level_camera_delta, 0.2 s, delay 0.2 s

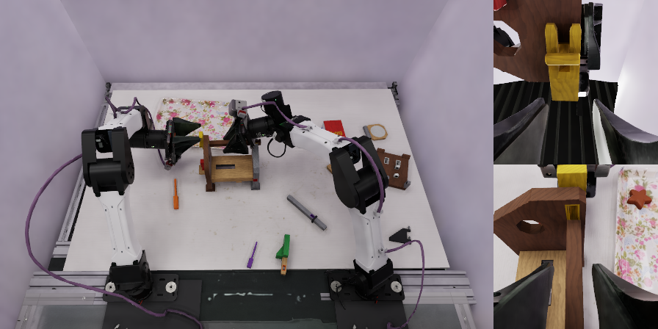R -58 815 582, -96 29 -5, -3 5 100, 37. L -144 771 583, 99 12 3, -3 3 100, 47. Camera 952, 0 85 53, 100 0 0

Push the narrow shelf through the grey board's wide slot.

R528463502506500504501 L500469498501499499500
